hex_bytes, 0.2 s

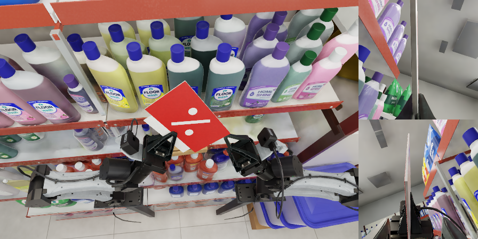R 130 515 204, -71 -66 23, -3 36 93, 45. L -23 457 205, 58 -74 33, 9 -35 -93, 3. Camera 959, -1 88 48, 100 1 0

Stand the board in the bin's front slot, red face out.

8127EC84C82681981486F800800800800800800FFF
